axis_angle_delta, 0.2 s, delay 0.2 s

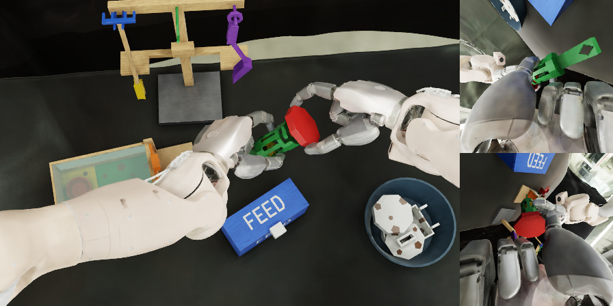R 489 -163 184, -14 72 -68, -99 -11 8, 69, tips -56 -59 202, -54 -144 201, -22 -78 97, -3 -80 91, 16 -86 80. L 480 -105 147, 3 -70 -72, 99 13 -8, 41, tips -47 73 197, -46 125 198, -25 79 98, -3 80 94, 15 86 83. Camera 169 10 1055, 32 -4 -95, -12 -99 0

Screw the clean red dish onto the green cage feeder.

right position: -0.1 0.1 -0.1; rotation: 0.23 0.96 0.16 0.1; gripper: 5.2; thumb: 0.0 0.0 0.0; little: 0.0 0.0 0.0
left position: 0.0 0.1 0.0; rotation: 0.96 0.20 -0.17 0.1; gripper: 2.3; thumb: 0.0 0.0 0.0; index: 0.0 0.0 0.0
